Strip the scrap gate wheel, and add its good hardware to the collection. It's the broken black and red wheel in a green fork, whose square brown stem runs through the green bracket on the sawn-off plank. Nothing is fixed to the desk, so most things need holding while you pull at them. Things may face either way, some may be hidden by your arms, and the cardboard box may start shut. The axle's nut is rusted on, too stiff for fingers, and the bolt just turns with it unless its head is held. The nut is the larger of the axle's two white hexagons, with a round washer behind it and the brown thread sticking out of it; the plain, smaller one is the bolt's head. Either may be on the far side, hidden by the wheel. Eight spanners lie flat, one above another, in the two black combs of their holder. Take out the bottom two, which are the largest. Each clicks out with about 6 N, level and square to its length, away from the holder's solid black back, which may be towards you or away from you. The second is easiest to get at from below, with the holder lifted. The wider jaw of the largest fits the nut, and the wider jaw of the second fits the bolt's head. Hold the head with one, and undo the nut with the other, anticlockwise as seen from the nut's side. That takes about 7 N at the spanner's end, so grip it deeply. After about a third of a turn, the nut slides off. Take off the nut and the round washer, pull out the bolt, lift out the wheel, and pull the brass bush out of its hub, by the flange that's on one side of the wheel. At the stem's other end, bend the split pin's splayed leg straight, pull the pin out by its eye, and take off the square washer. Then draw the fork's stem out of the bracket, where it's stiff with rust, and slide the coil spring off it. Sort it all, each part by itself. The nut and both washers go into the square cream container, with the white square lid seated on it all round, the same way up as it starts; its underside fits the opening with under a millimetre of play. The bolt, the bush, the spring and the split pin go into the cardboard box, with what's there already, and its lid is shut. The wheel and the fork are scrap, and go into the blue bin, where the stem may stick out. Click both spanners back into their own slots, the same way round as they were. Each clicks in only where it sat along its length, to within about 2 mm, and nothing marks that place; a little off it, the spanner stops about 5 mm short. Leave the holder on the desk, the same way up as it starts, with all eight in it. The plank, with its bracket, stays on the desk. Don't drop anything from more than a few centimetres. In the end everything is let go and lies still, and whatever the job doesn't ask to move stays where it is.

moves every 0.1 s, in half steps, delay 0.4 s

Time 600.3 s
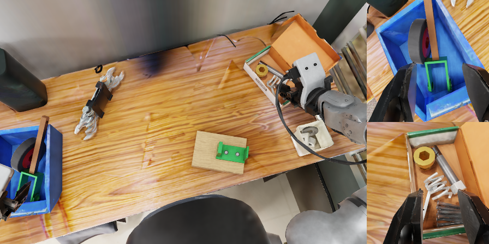C572 R559659328468568566590501543038e582594267 L420644270505579561590523463046e437593200

R526494480505508512500 L499494504
R526494480505506512500 L499494504
R528494489505508514513 L499494504
R534494497507510514513 L499494504
